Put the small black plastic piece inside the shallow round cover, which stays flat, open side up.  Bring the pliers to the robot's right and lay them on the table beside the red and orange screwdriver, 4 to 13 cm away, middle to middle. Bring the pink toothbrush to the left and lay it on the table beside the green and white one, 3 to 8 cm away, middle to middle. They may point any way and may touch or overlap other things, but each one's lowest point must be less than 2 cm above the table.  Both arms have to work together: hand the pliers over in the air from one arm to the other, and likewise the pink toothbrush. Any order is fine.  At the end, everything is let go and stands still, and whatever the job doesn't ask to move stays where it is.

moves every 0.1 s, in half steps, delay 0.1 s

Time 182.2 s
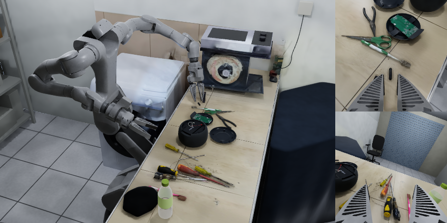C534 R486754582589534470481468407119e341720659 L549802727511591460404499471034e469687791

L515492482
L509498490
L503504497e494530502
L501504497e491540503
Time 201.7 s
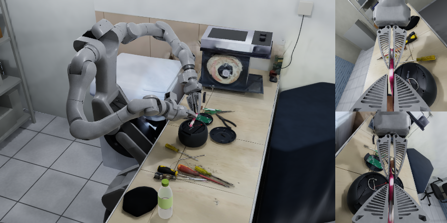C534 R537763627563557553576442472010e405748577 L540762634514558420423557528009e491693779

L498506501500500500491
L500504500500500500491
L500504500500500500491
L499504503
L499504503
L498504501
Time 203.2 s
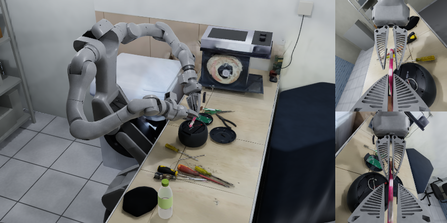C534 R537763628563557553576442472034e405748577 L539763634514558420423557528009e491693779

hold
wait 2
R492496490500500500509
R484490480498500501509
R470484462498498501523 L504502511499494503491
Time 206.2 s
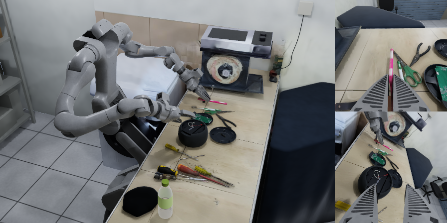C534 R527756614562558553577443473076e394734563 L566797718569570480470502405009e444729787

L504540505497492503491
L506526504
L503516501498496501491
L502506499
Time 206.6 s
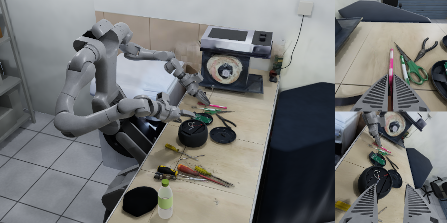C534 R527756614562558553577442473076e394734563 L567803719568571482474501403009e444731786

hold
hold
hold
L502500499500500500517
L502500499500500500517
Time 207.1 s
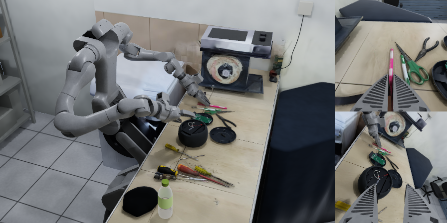C534 R527756614562558553577442473076e394734563 L567803719568571482475500403011e444732785

L500500500500500500515
hold
hold
hold
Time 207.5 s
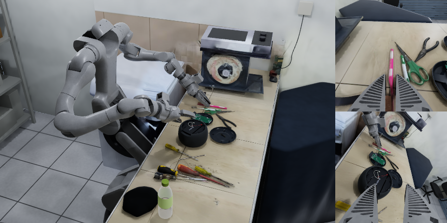C534 R527756614562558553577442473076e394734563 L567803719568571482475500403024e445732785

hold
L500482500
L500464500
L508432476501512502500
L516410456501524504500
L533418437504538505509
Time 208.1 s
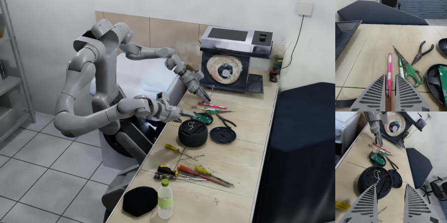C534 R527756614562558553577442473076e394734563 L568793715565572478468500405024e451727786

L541442424506546506509e622398516
L545462423509546507511e630376507
L554464432510546505507
L558470437508542504508
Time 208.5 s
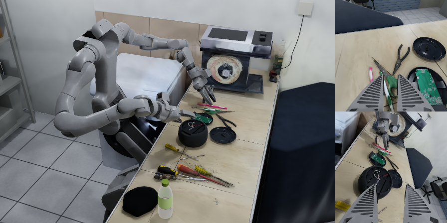C534 R527756614562558553577442473076e394734563 L571789697548579461437499422037e472712786

L567472442506538500505
L560488447504532501505
L557500450502528499500
L541512460499518498500
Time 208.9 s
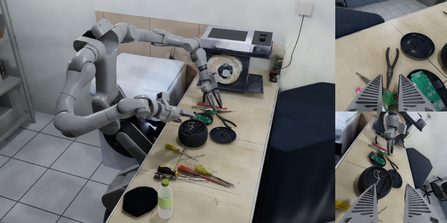C534 R527756614562558553577442473076e394734563 L579793687534583455420500440043e488704778

L530518472497510499500
L514522485498506501500
L509514490
L506506494
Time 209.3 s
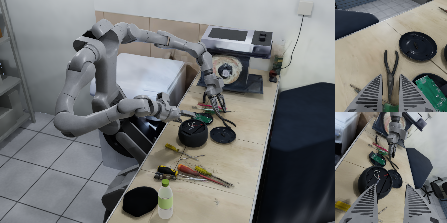C534 R527756614562558553577442473076e394734563 L583797684532582453417500444043e493705774

L501502497
hold
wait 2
L499508498500502500500
L501518497
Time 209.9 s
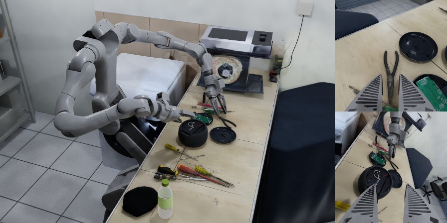C534 R527756614562558553577442473076e394734563 L583798683532582452417500445043e494705773

L501522497
L501522496500502500500
L499520498
L499516498500502500500
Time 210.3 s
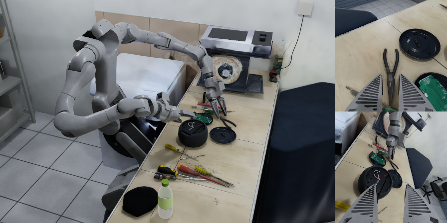C534 R527756614562558553577442473076e394734563 L583802683531582452416500445043e494706772

L501510497
L499508496
L499504498498502501460
L499502498500502500460
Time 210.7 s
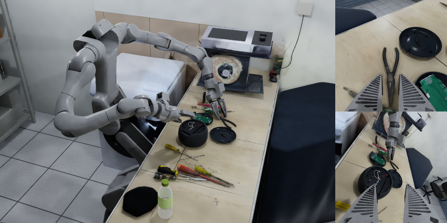C534 R527756614562558553577442473076e394734563 L583804682531582451416500446024e494707772

L501500502500500500476
L501500502500500500480
L499500503500500500480
L500500500500500500480
L500500500
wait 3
L497482497
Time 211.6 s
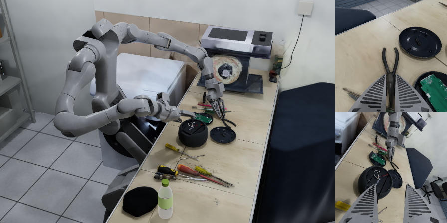C534 R527756614562558553577442473076e394734563 L583804683531582451415500447020e494706772

L494464494501502497490
L484422480500508494490
L475394471501512491490
L460388453502522482490
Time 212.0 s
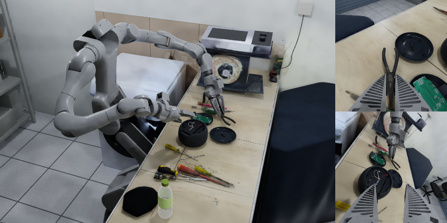C534 R527756614562558553577442473076e394734563 L580791679531581451413503450020e493703774

L446396438503532478490
L432422429504538475490
L435438425502540470490
L428458422502542470490
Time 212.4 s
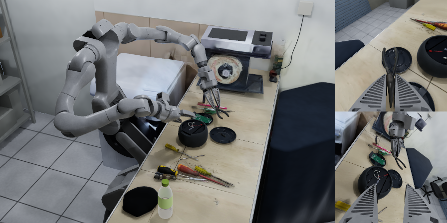C534 R527756614562558553577442473076e394734563 L569774665532576444406520473020e491697778

L426470424504542471490e493506505
L426474422503542471490e499514498
L424474417501542474490
L423476419503542473490
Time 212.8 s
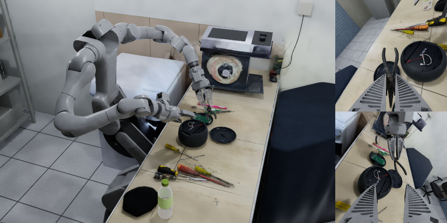C534 R527756614562558553577442473076e394734563 L554769651530572437408539502020e491697778

L431466420503540471490
L441468430500534477490
L451472439499530479490e510518486
L466480459499520485490e507518489
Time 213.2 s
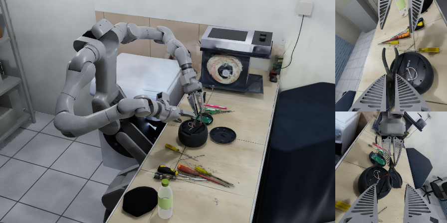C534 R527756614562558553577442473076e394734563 L543764638527568432420555523020e493699776

L470488470499514492490
L484494485499508496490
L493494492
L499496498
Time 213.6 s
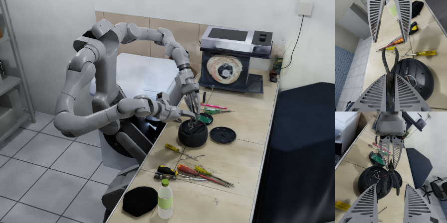C534 R527756614562558553577442473076e394734563 L539763634524567430423557528020e494700775

hold
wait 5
R510512509
R522524520
R533526522
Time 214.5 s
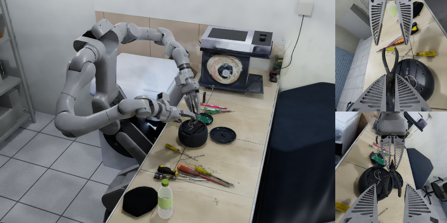C534 R529759617561558554578443474076e396735564 L540763634524567430423557528020e494700775

R537526521
R531516515
R522508507
R513504500499504498460
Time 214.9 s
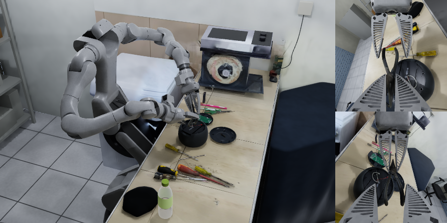C534 R534763621561558554578443474076e400737565 L540763634524567430423557528020e494700775

R506502498500502500460
R499502498500502500460
R499502498500500500460
R500502500500500500460
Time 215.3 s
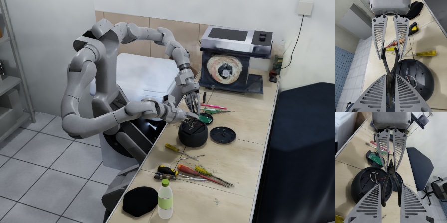C534 R535763621562557553577442473052e400738566 L539763634524567430423557528020e494700775

R500502500500500500460
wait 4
L500500500500500500526
L500500500500500500526
L500500500500500500523
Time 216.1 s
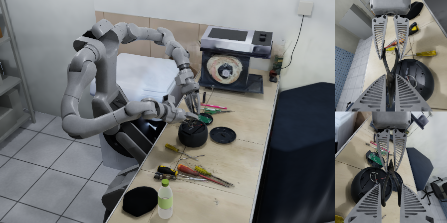C534 R535763621562557553577442473052e400738566 L540763634524567430423557528041e494700775

hold
hold
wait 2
L494490513502500499505
L490478525502500499505
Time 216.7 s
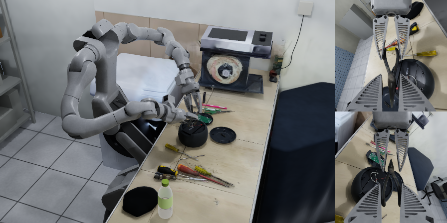C534 R535763621562557553577442473052e400738566 L540761635525567430423558528045e492698777

R500502483503506501490 L481460547501498502512
R501504468506514504490 L475448566501498502510
R499510437512528509490 L475456566503500501512
R498514416517536511490 L477470561504500501508e435424538
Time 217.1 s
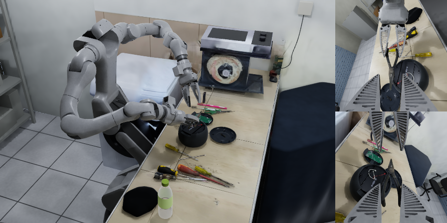C534 R536763613567557548574445462052e397738567 L536750644525566429423558527059e485687783

R494524405520540514490 L486480543504500501506e449458523
R495526402522544515490 L473516531505500507500
R496526399522546515490 L482514515
R496522399522544515490 L484528510503500508500e497534503
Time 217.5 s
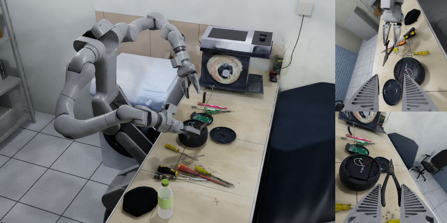C534 R536767592574557534563458434052e392740569 L534745650526567430424559528063e477681787

R499518401522544513490 L495512504e503548503
R501518396520544514490 L500506500
R500518398522544513490
R503512395521544512490e538520518 Le500538500
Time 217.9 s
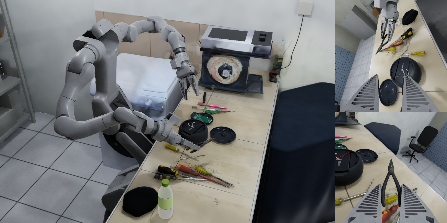C534 R536771570577561518541474413052e394743572 L534747651525567430423558528064e477686788

R504520399521544512490 Le500552500
R506524398520546510490 L497500497
R506540409519542510490
R505558424518538509490 Le499548498
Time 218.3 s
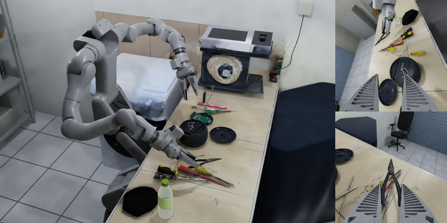C534 R536778549575566503513489401052e402747576 L533747650525567430423557528064e477691788

R505572447515530507490 Le501558496
R503578467513522506490 L499498496
R503574484508514504490
R504564492504508501490
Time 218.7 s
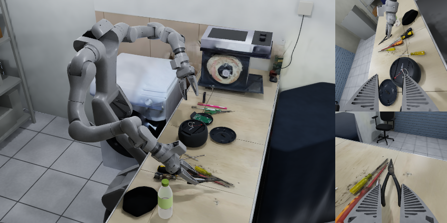C534 R536793540572570495496497400052e408750582 L533747650524567430423557528064e478696787

R504554499504506501490 Le498542494
R502546499503506501490 Le498544494
R503530501 L497498497
R503520503
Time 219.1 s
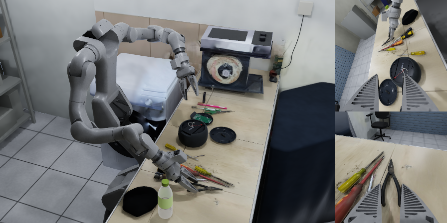C534 R536802539571570494492499400052e408753586 L533747650525567430423557528064e478700786

R503510501
Le499518496
Le499518498
hold
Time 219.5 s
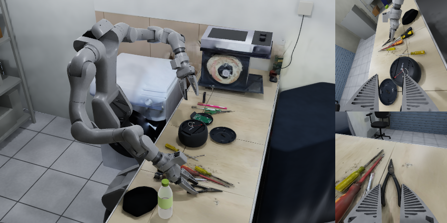C534 R536803539571570494492499400052e408753587 L533747651525567430423557528064e478701786

hold
hold
hold
hold
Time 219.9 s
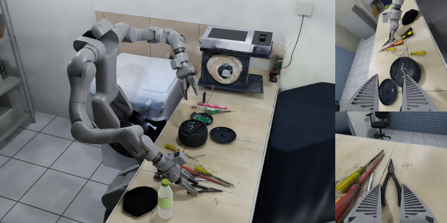C534 R536803539571570494492499400052e408753587 L533747651525567430423557528064e478702786

hold
hold
R500500500501500502517
R500500500501500502517
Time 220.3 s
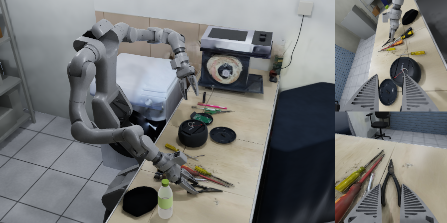C534 R536803540571570494493499400052e408753587 L534747651525567430423557528064e478702786

R499498498500502500516
hold
hold
hold
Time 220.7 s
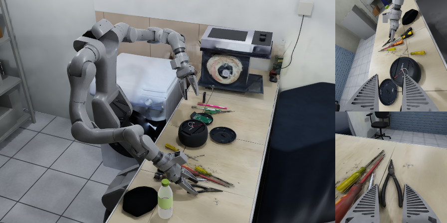C534 R536803540571570494492499400067e409753587 L534747651525567430423557528064e478702786

hold
R497484499
R497470499
R488438502501498496500
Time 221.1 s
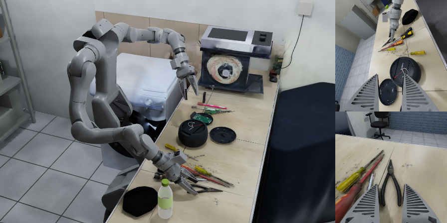C534 R536801539571570493491499400067e407753586 L534747651525567430423557528064e478702786

R479412505501498491500
R461416510500498487507
R452430515500498483507
R454452519501498485507
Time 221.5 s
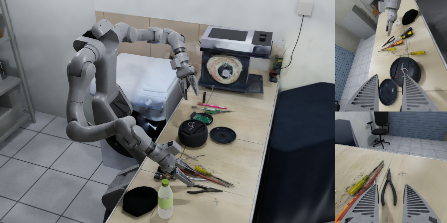C534 R529783538577563492491499400072e402753586 L534747651525567430423557528064e478702786

R461464520502498487500
R473476518500498489500
R482486515500498494500
R494494513
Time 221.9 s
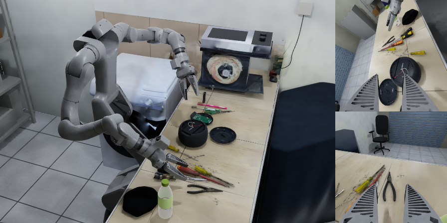C534 R523777540581558492491499400076e394754589 L534747651525567430423557528064e478702786

R501496508
R503498508
R503498508
R503498508
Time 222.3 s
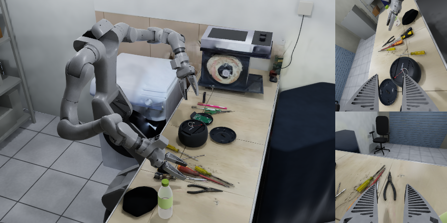C534 R523777540581558492491499400076e393754590 L534747651525567430423557528064e478702786

R502498506
hold
hold
hold
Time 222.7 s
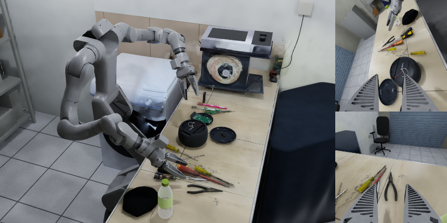C534 R523776541582557493492499400076e393754590 L534747651525567430423557528064e478702786

hold
hold
hold
hold
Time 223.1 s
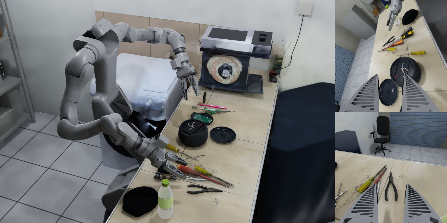C534 R523776541582557493492499400076e393754590 L534747651525567430423557528064e478702786

hold
hold
hold
hold
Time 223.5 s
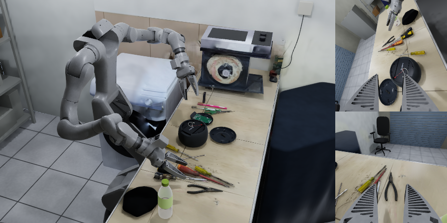C534 R523776541582557493492499400076e393754590 L534747651525567430423557528064e478702786

hold
hold
hold
